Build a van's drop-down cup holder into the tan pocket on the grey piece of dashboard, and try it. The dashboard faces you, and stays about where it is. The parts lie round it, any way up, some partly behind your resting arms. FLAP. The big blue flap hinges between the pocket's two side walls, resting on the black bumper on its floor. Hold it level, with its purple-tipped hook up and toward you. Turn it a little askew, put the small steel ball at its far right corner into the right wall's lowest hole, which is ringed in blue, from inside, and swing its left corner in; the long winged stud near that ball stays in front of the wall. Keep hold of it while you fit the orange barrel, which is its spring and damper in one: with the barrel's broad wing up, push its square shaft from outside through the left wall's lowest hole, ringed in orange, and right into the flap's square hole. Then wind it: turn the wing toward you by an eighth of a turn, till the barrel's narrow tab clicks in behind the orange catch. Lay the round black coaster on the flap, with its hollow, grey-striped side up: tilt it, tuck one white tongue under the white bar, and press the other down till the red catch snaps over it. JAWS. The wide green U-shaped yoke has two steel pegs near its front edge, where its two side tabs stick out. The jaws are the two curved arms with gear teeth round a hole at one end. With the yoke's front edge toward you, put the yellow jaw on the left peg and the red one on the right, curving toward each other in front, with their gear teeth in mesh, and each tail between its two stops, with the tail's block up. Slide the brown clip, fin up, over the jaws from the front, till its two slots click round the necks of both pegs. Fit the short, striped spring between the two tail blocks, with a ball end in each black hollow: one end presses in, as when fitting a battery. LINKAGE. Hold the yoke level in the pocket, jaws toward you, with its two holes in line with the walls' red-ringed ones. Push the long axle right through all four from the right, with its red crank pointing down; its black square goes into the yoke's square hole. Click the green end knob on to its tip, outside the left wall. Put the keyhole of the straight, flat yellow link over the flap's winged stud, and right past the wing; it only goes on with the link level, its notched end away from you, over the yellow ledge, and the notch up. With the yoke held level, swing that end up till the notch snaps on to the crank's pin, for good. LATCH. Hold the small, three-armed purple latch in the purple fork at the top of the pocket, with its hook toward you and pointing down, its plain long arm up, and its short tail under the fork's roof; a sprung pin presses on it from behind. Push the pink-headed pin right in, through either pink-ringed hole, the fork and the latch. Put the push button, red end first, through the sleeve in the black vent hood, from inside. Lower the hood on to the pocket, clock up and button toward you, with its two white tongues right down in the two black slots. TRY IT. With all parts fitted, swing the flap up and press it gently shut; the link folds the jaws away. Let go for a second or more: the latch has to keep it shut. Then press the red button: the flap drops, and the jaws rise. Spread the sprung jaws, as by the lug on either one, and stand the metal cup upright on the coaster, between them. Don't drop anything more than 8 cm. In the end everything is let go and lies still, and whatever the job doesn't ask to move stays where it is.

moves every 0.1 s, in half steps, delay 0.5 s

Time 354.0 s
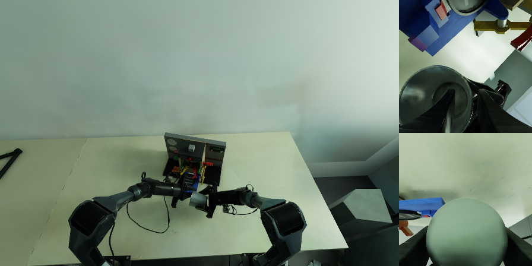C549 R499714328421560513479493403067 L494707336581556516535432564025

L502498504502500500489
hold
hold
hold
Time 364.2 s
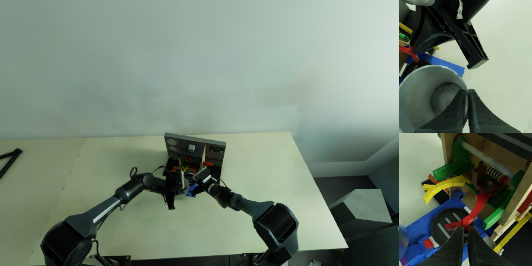C549 R497706355450556566579499561005 L481695331556581516515509402004

R510500501503484494496
R510500503502482498496
R513500505502480502496
R515498507502476504496
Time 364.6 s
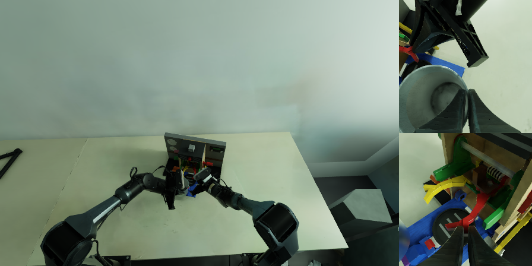C549 R497706355446556564577501564005 L481695331556581516515509402004

R513498505502482504496
R510498503500482498496
R510498503499480494496
R508498503498486496496
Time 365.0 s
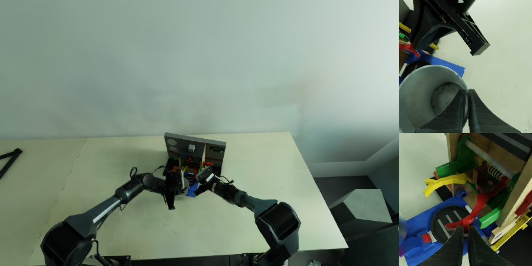C549 R499706356441555559570499571005 L481695331556581516515509402004

R504498502500492498496
R504500502
R504500504504496496496
R504500504
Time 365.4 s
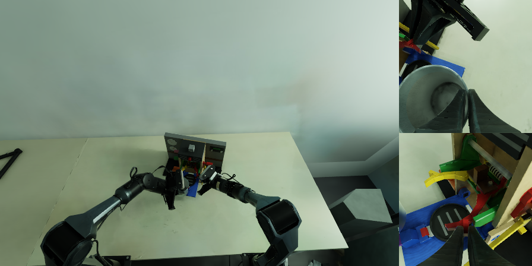C549 R500706356435555552562499579005 L481695331556581516515509402004

R504500504
R504500504
R504500504
R504500504
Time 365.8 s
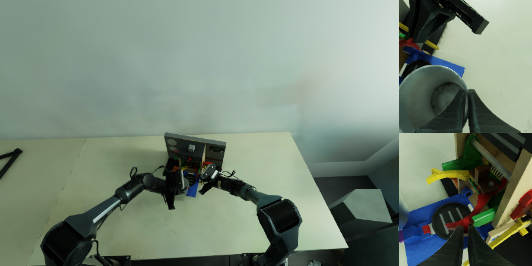C549 R501706356433555549560501580005 L481695331556581516515509402004

R504500502
R504500502
hold
hold
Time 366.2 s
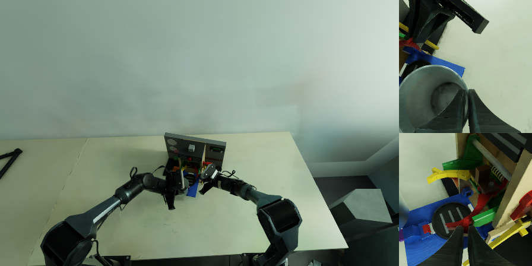C549 R501706356433556549559500581005 L481695331556581516515509402004

hold
hold
L505500508
L510500515
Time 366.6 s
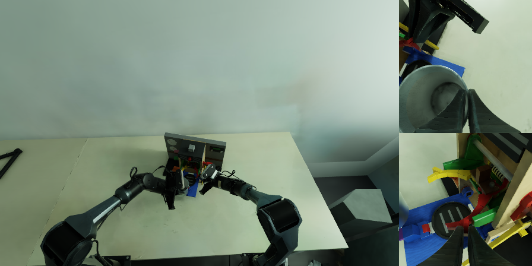C549 R501706356433556549558499581005 L481695331556581516515509402004

L519498532
L529496545
L532498553502500502496
L532500555
L523508552
L517512547
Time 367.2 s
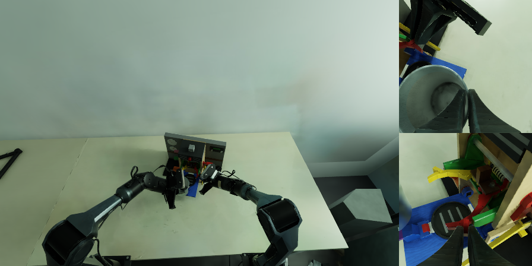C549 R501706356433556549558499582005 L483695334556581516515509402004

L510518541
L506520538
L499516526
L497520514
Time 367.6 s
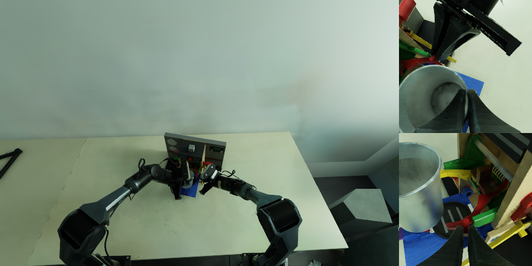C549 R501706356433556549558498582005 L488695344556581518516511402004

L497522508
L497524506
L497518506
L496518504
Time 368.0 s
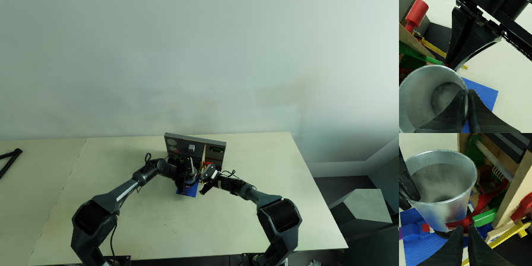C549 R501706356433556549558498582005 L490698350556581517516510402004

L496520502
L496522502
L496522502
L496520502
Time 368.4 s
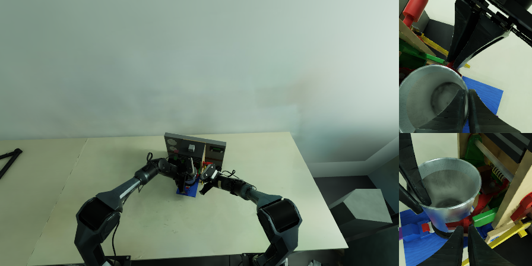C549 R501706356433556549558498582005 L490701351556581517514510402004

L496514500
L496510500
L496508502
L496506500
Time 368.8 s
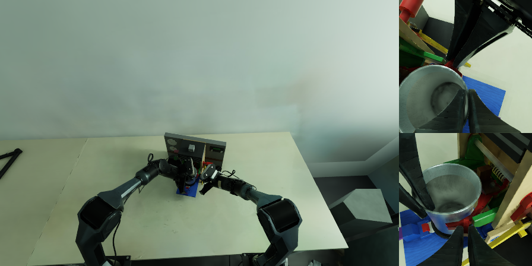C549 R501706356433556549558498582005 L490704351556581517514510402004

L496506500
L496506500
L496504500
hold
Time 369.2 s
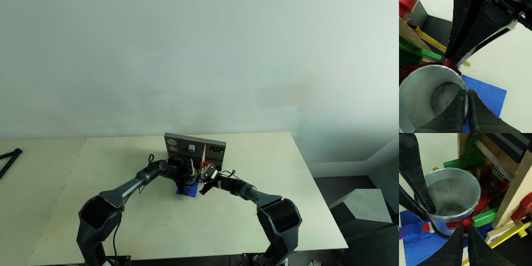C549 R501706356433556549558498582005 L490705351556581517515510402004

hold
hold
hold
hold
L498504498
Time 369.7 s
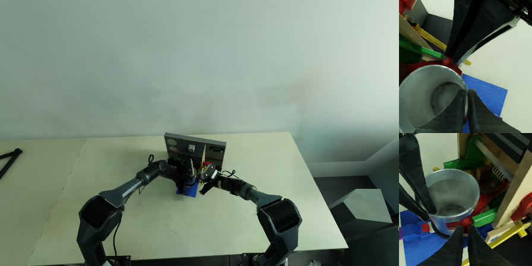C549 R501706356433556549558498582005 L490705351556581517515510402004

L498504500
L498504500
R496500498500508500496 L498504498
R494500497500514502496 L498504498
R489498495500518502496 L498504498
R485498495498520502496 L498504498
R487500495498516502496 L498504500
R489500495498508502496 L498504498
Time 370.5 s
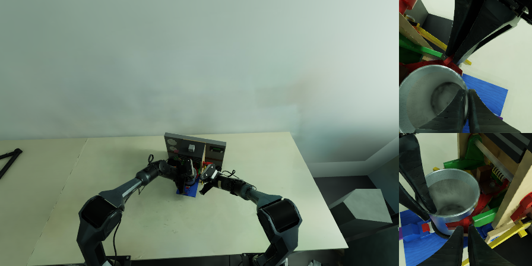C549 R501706356433556549558498581005 L490705351556581517515510402004

R492500497 L498504498
R494500497 L500504498
R494500497
R492498497
